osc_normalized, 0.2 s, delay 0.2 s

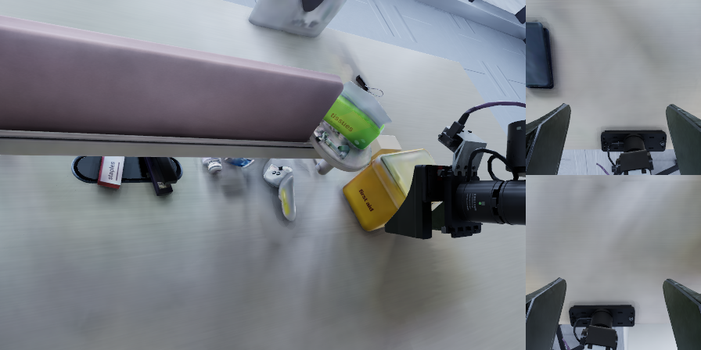R 276 -355 315, 47 1 -88, -2 -100 -2, 87. L 277 352 320, 49 1 -87, -2 -100 -2, 87. Camera 150 195 700, 41 -56 -72, -29 -83 48

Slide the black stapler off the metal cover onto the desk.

[0.088, 0.129, -0.116, 0.004, -0.086, 0.020, -1.00, 0.076, -0.137, -0.117, -0.022, -0.099, -0.034, -1.00]
